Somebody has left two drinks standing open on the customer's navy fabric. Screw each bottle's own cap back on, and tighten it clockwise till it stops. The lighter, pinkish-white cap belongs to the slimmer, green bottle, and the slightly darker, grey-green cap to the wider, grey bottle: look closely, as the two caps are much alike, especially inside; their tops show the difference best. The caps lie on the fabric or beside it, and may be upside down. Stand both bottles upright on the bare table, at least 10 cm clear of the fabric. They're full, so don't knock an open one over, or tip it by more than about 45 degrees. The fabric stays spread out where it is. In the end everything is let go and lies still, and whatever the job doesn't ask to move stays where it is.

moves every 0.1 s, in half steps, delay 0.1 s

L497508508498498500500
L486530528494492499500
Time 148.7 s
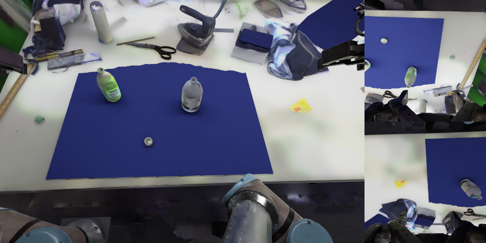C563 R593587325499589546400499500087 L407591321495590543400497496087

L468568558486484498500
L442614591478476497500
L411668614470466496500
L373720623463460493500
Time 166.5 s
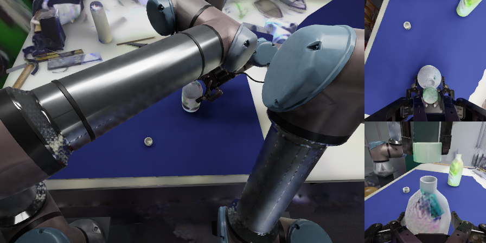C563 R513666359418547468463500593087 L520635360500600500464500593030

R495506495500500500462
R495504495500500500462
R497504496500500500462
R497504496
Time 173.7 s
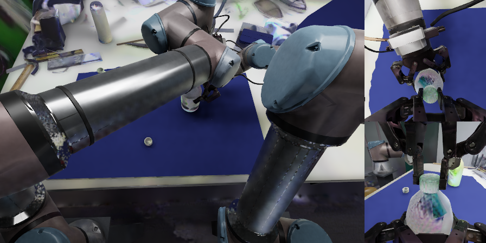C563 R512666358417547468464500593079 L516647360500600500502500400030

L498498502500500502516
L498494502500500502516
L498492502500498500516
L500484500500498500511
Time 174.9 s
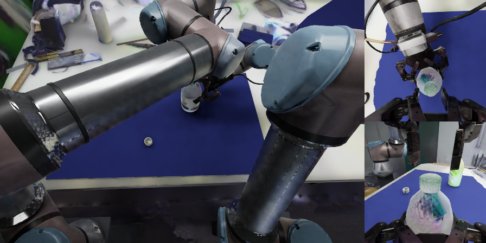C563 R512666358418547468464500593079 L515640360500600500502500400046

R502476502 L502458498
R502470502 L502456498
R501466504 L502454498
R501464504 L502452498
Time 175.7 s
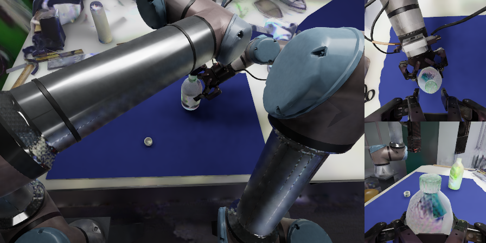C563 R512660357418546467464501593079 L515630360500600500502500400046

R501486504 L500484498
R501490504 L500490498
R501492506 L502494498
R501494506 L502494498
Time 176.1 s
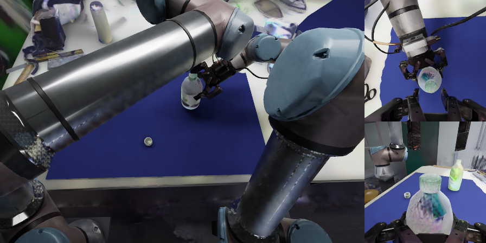C563 R512659357418546467464501593079 L515628360500600500502500400046

R501496504 L502496498
R501496504
hold
hold
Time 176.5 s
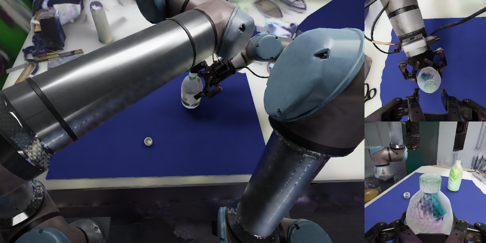C563 R512658358418547468464500593079 L516628360500600500503500400046

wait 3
R514504502
R551506511500506500490
R610508524500514498490
R679512533500524498490
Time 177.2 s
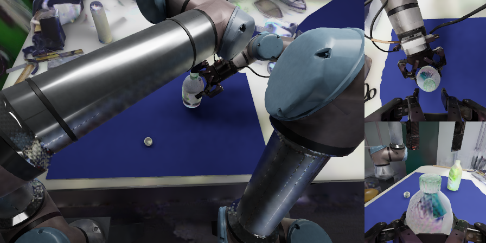C563 R516658359417547469465500594079 L516628360500600500503500400046

R746516532498534498490
R709514521498530498490
R749514508498534498490
R784514486498540498490
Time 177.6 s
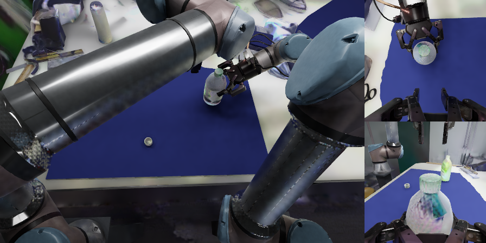C563 R542660363415548480477500597079 L516628360500600500502500400046

R732512484500532500490
R765512460500538500490
R785512432500542502490
R728510437500534502490
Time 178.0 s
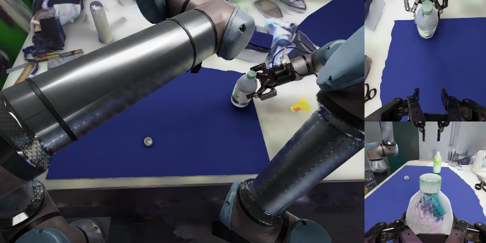C563 R574661361413548493492500600079 L516628360500600500502500400046

R745508413500536502490
R742508392500538502490
R687506407500530502490
R685504393500532502490
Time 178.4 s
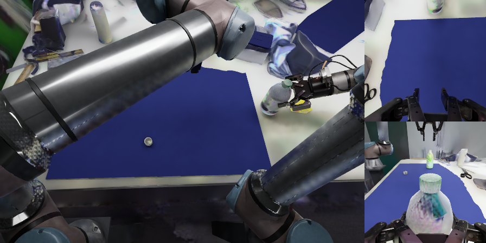C563 R604662351413548507508500600079 L516628360500600500502500400046

R668502388499530504490
R649502390499528504490
R617502408500522502490
R575502435500516502490
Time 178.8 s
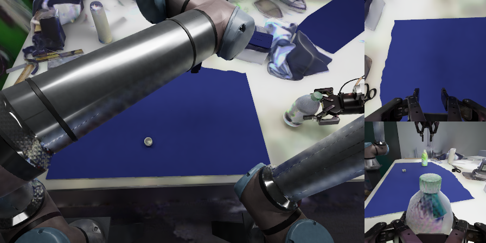C563 R624662339414547517520500598079 L516628360500600500502500400046

R541502461500510502490
R519502478
R507502489
R501502494
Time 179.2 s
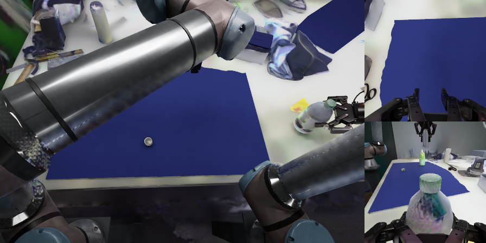C563 R629662334414547521524500597079 L516628360500600500503500400046

hold
hold
hold
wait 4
R500504502
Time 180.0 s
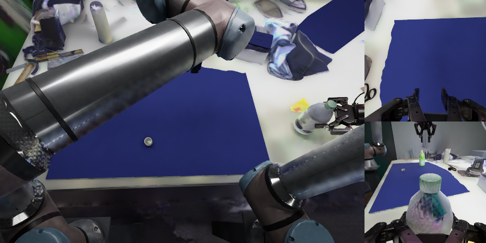C563 R629663334414546521524500597079 L516628360500600500503500400046

R500510502
R502520500
R502528500
R502530500
R500530500
R500526500
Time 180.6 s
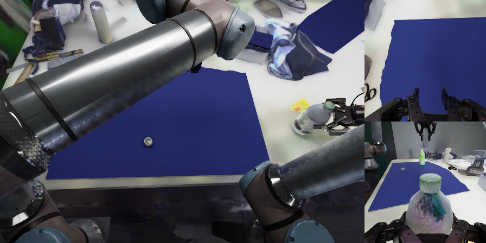C563 R629665334414546521524500597079 L516628360500600500503500400046

R500522500
R500518500500500500514
R500514500500500500508
R500510500500500500508
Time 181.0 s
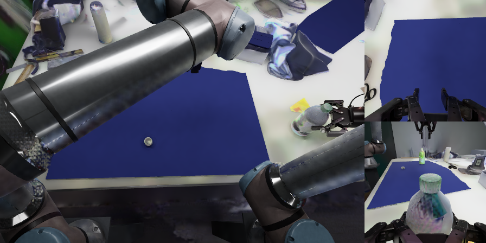C563 R629668334414546521524500597079 L516628360500600500503500400046

R500506500500500500508
R502504500500500500507
R504500501
R506492499
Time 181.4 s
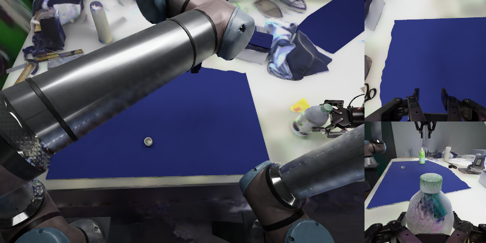C563 R629668334414546521524500597087 L516628360500600500503500400046

R510486497
R514476498
R521468497
R523462497
R525460495
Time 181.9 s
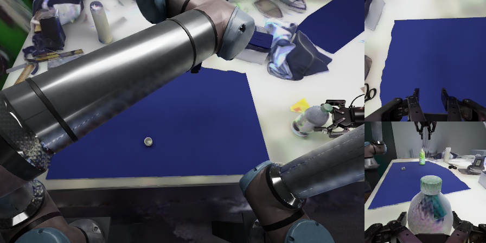C563 R630666333414546521524500597087 L516628360500600500503500400046

R525458495
R527458495
R527458495
R527456495
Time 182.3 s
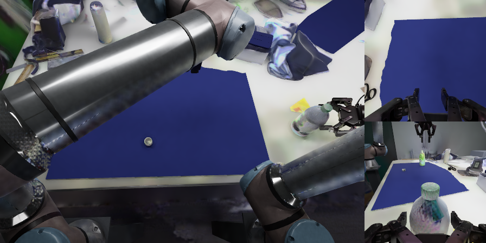C563 R633662332414546521524500597087 L516628360500600500503500400046

R527456495
R527456495
R525456495
R525456495
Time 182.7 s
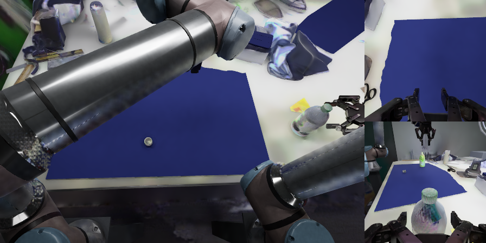C563 R636657332414546521524500597087 L516628360500600500503500400046

R523456495
R523456497
R516460498
R512462498
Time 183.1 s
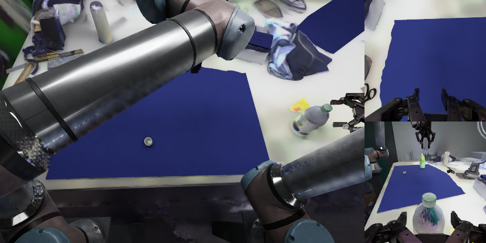C563 R638652331414546521524500597087 L516628360500600500503500400046

R508472499
R506480499
R504486501
R504492501
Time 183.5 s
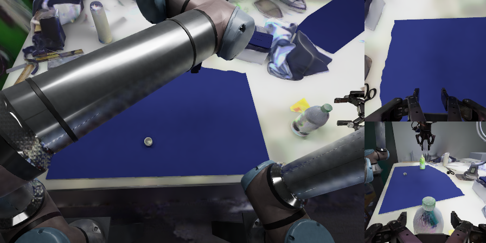C563 R639649331414546521524500597087 L516628360500600500503500400046

R504494501
R502496500
hold
hold
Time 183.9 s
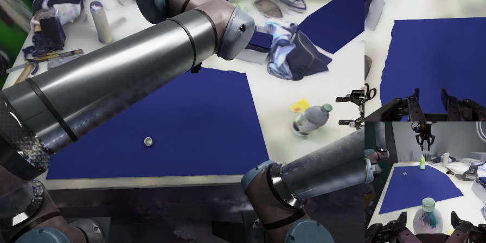C563 R639648331414546521524500597087 L516628360500600500503500400046

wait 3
L496504498500498500500
L488518486500492500500
L474540470500482500500
L456564450500470500500
L439588428500458500500
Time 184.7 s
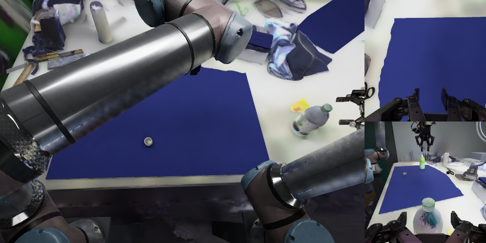C563 R639648331414547521524500597087 L514631358500600500507500400046

L419612407500448500500
L400630386500438500500
L382644370500432500500
L367652358500430500500
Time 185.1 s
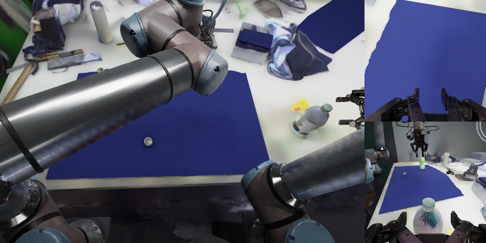C563 R639648331414547521524500597087 L504645346500600500529500404046

L358652351500430500500
L354648348500432500500
L358636353500436500500
L368620364500442500500
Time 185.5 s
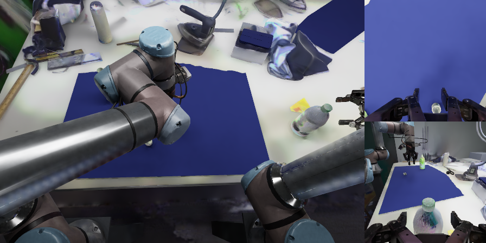C563 R639648331414547521524500597087 L487663329500600499556500417046

L388600385500452500500
L414574414500464500500
L445548444502476500500
L468528468502486500500
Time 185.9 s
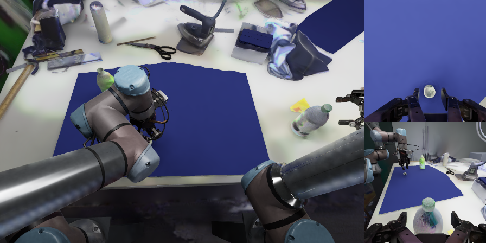C563 R639648331414546521524500597087 L474674316500600499570500429046

L482514482500494500500
L491506491
L497502496
hold
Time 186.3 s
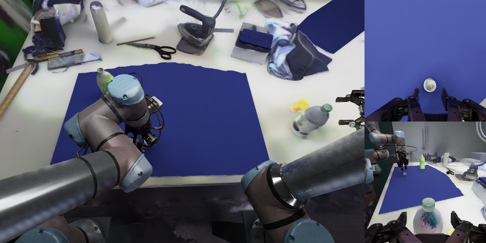C563 R639648331414546521524500597087 L472676314500600500572500431046

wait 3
L504504502
L505510505
L509518509
L511526511
L511530511
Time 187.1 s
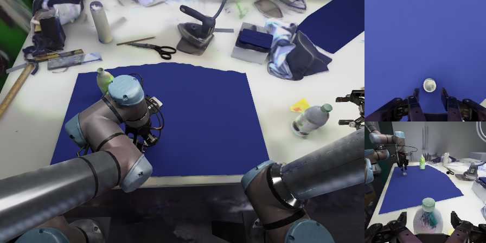C563 R639648331414546521524500597087 L473677314500600499572500431046

L511534509
L507538507
L505540505
L502532502
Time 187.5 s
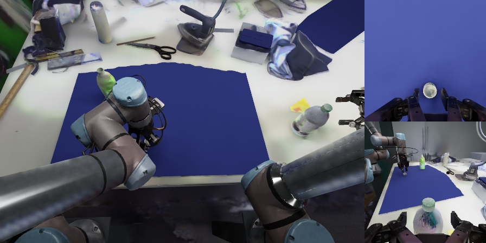C563 R639648331414546521524500597087 L474681315500600500572500431046

L500530500
L500526500
L500522500
L500520500
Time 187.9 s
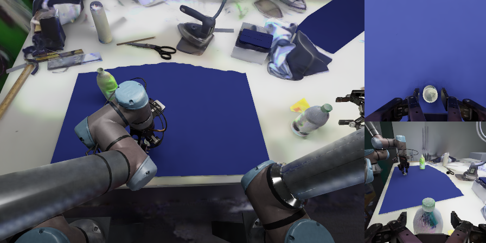C563 R639648331414546521524500597087 L474684315500600500572500431046

L500516500500500500472
L498514500500500500472
L498510500500500500472
L498506500
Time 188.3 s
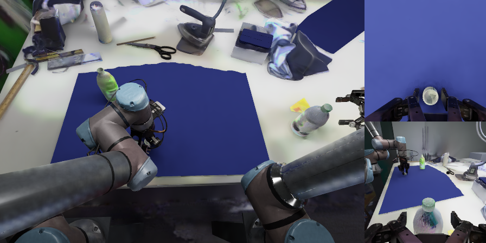C563 R639648331414546521524500597087 L474686316500600500572500431034

L500504498500500500484
L500502498500500500488
L500498498500500500488
L500494498500500502488
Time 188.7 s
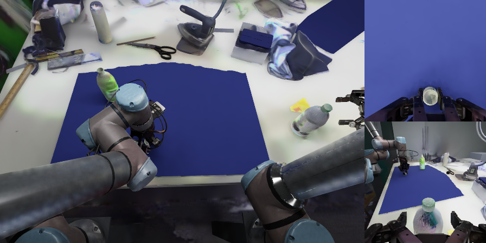C563 R639648331414546521524500597087 L474686316500600500572500431030

L500486498
L500478500
L502470502
L502464502
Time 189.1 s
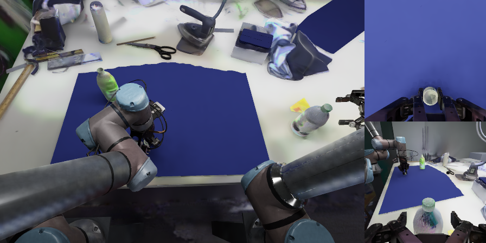C563 R639648331414546521524500597087 L474685315499600499572500431030

L502460502
L502458502
L502466502
L502474502
